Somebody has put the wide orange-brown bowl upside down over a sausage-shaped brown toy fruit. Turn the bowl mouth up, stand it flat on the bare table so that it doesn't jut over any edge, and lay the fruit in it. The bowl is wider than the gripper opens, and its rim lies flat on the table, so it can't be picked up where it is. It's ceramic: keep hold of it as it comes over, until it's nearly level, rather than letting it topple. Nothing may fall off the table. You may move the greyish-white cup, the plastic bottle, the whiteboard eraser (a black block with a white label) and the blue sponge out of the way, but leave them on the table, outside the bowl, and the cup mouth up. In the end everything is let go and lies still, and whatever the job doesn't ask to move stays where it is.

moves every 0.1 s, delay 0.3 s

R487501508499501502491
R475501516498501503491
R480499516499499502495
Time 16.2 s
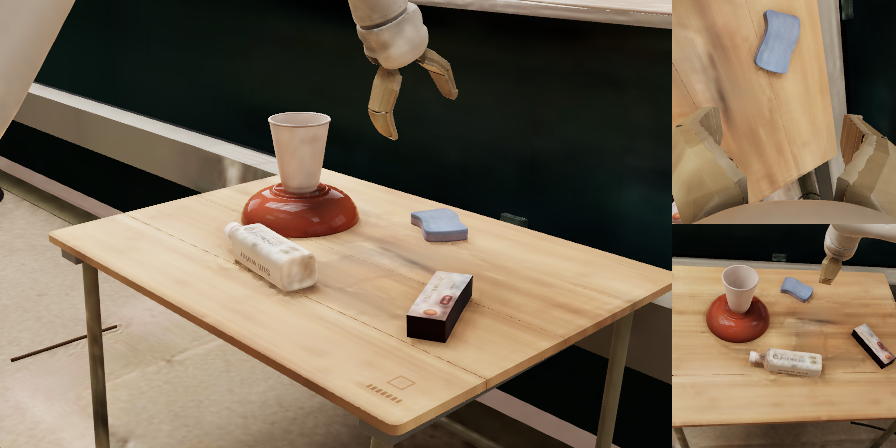C520 R532577576538589524421545458143e466473483

R479499516499500502487
R474499518498501503487
R469499523499500503493
R469499523499501503486
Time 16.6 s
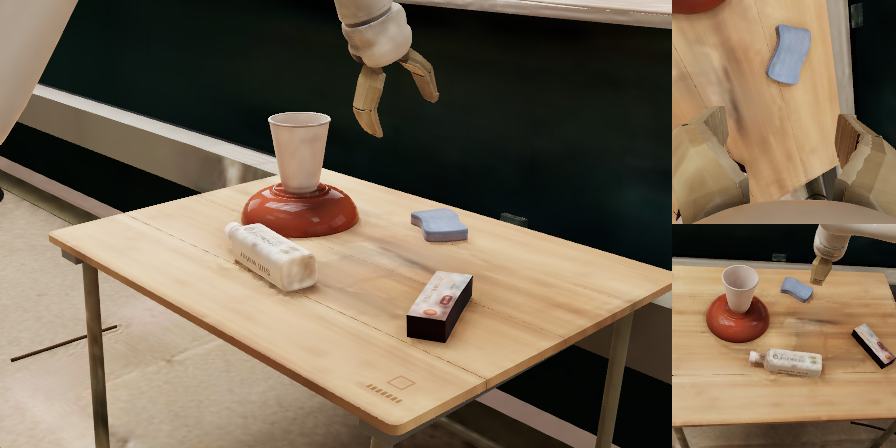C520 R525578580536591521419541459132e465473487

R468500522498501504487
R468500523498500504494
R468501522498500504487
R468502522498500504487
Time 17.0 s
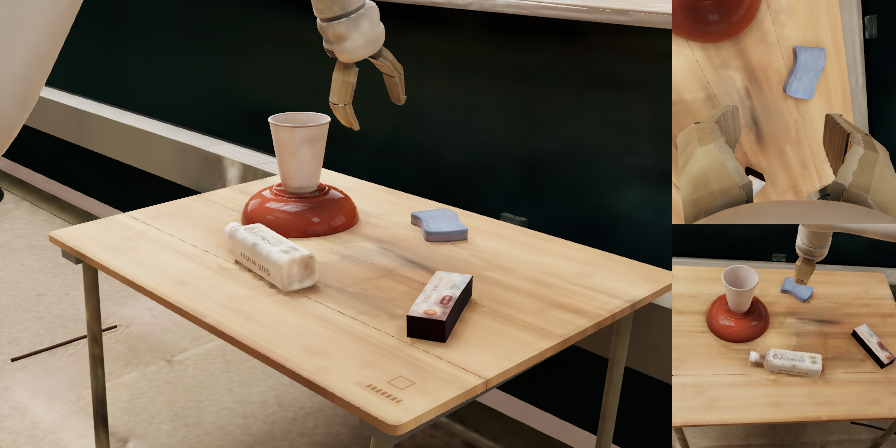C520 R513578588532593518416536460113e464474493

R469502522498500503493
R468502522498501503486
R467502522498501504487
R468502522498500504493
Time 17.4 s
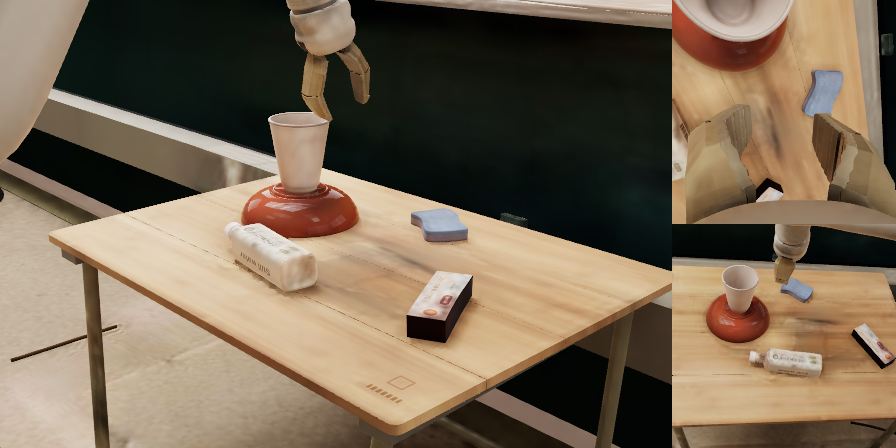C520 R501578596527595514414531460098e462474501

R468503521498500504486
R468503521498501504487
R470502520498501503494
R480502513
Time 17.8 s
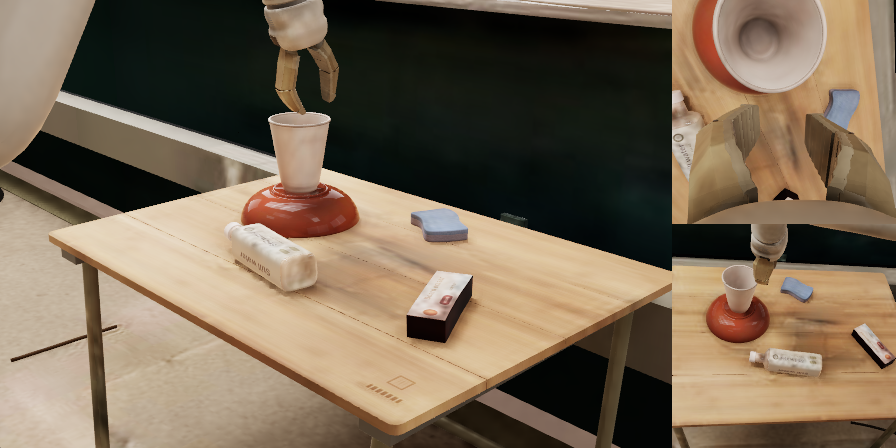C520 R489578603522597511412525461082e459476509

R485502510499500502487
R486501510499500502487
R485502510499500502493
R488502508
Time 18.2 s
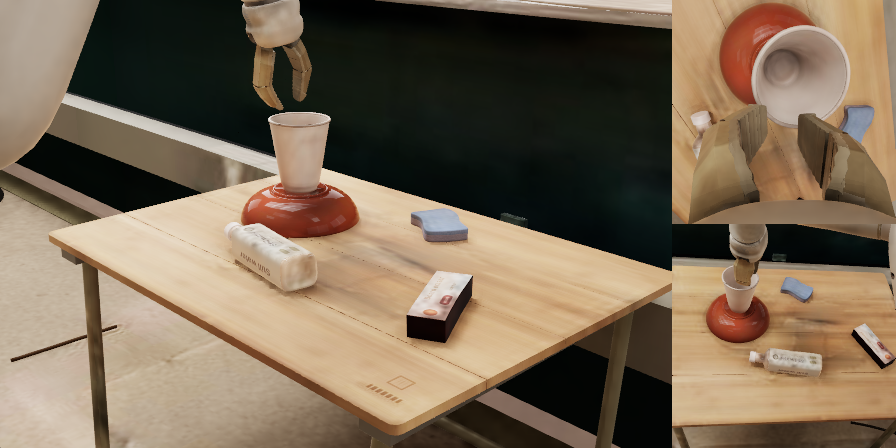C520 R479578610519598509410521461070e457478515

R491501507
R492501505499501501500
R493501504
R493502505
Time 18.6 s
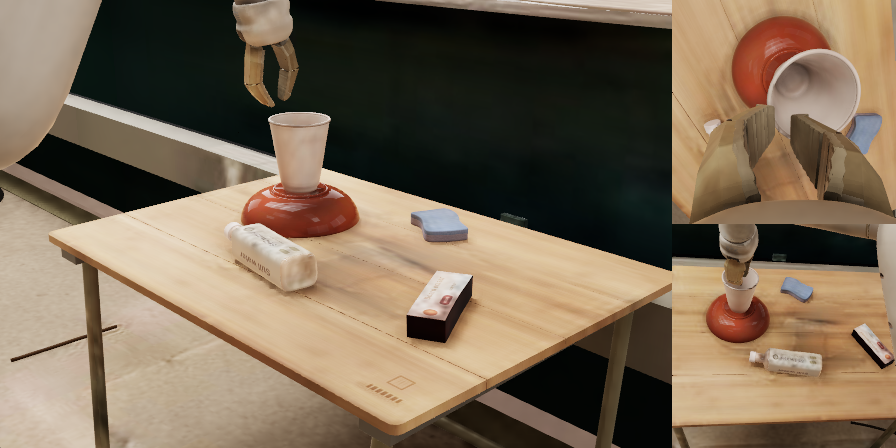C520 R474579613517598508410519461061e456479519

R493501505499500501500
R494501504
R497501502
hold
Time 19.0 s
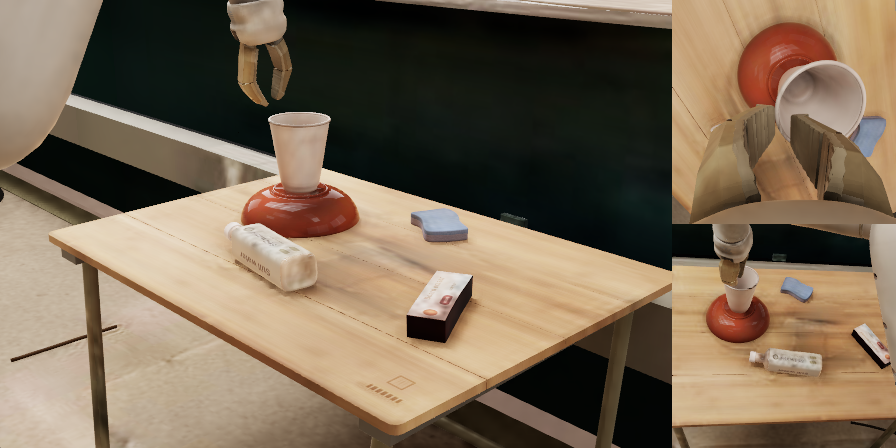C520 R472579615516599506409517462061e455479521

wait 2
R500509501
R502516501
R503521501
R504520500
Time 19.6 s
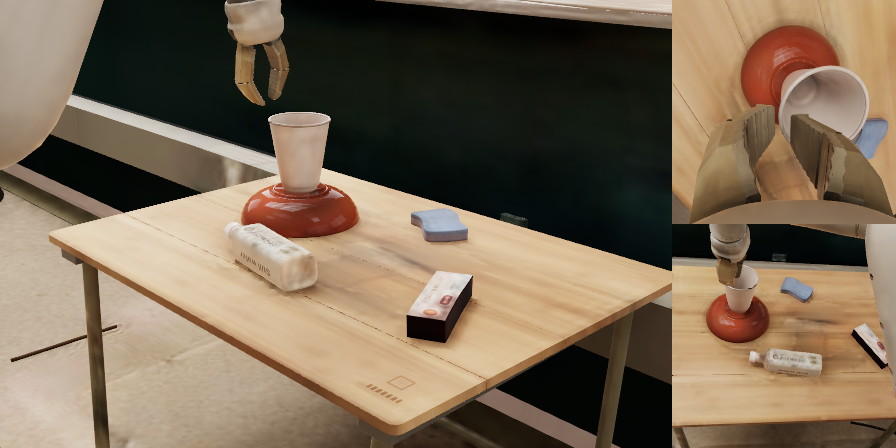C520 R471579616515599506409517462061e455480522

R504518499
R503510499
R503508499
R503509500
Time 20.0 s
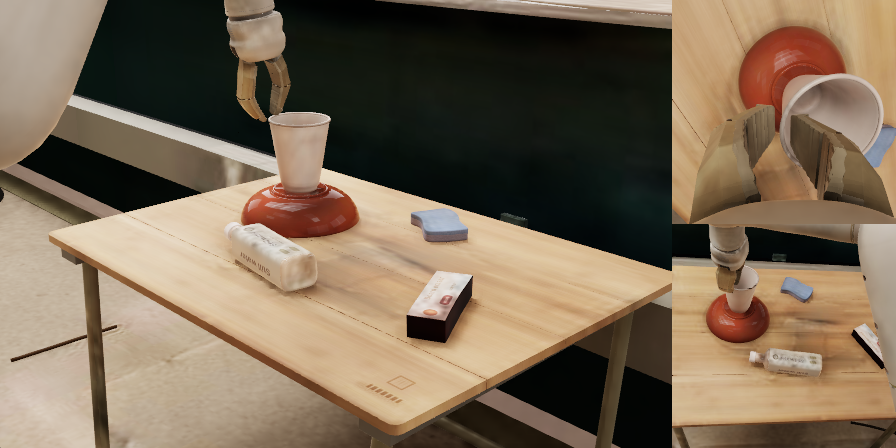C520 R471587616515599506409516462061e456483524

R503510499
R502509499
R503508500
R503508500
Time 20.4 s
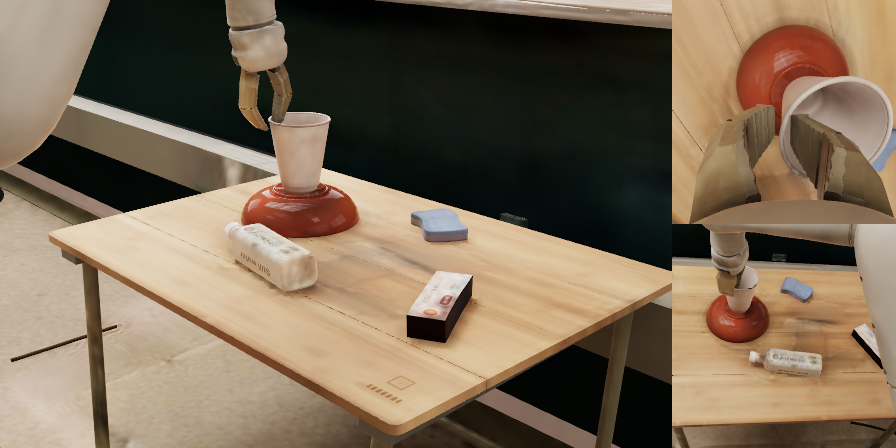C520 R472590616515599506409516462061e456484525

R503507500
R502504500500500500460
R502501499500500500460
R502500500501500500460
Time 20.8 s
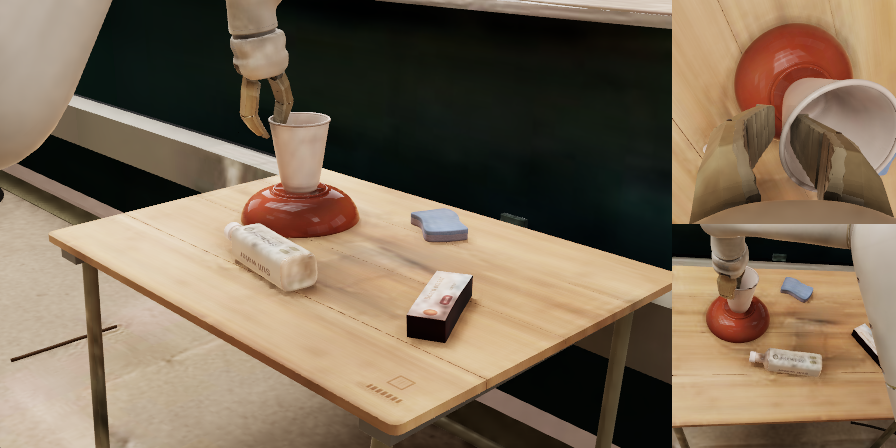C520 R472593616515599506409516462061e457486526

R501500500501500500473
R500500499500500500488
R500499500500500500494
R500499500500500500494
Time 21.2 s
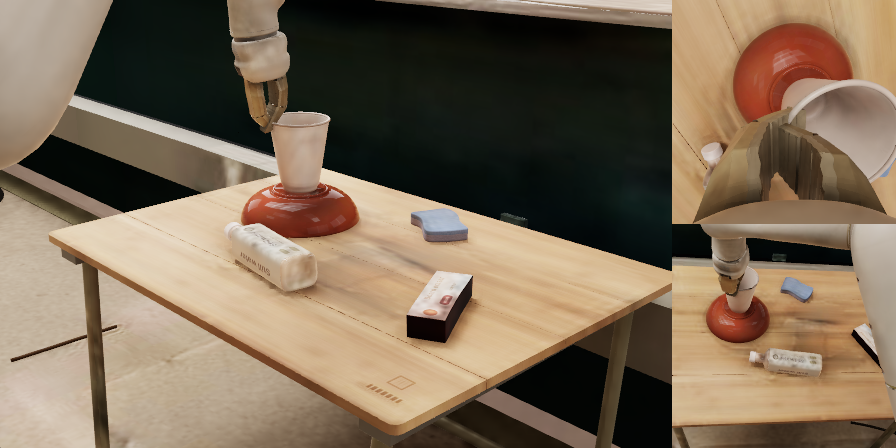C520 R473594616515599506409516462009e457486526

R500499500500500500494
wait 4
R504487496500501500494
R508474491500503500494
R517481483501506500494
R523494476501508500494
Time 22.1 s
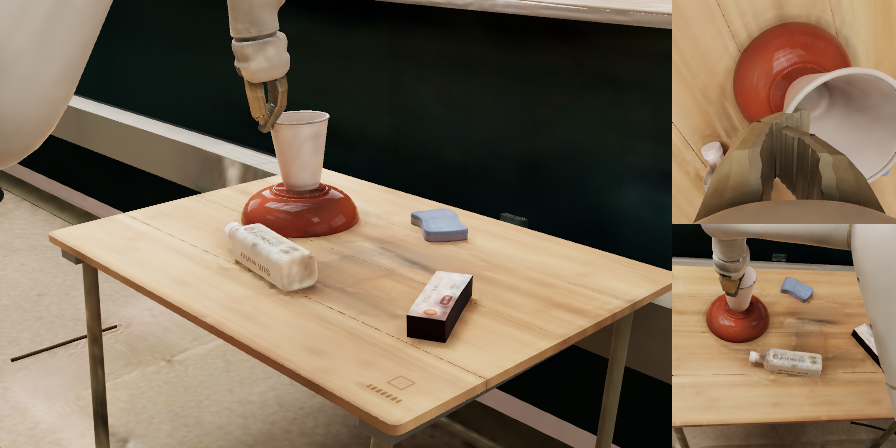C520 R473593616515599506409516462006e457486525

R526501470500509500494
R517501481500506500494
R517502481500505500494
R520504476500507500494
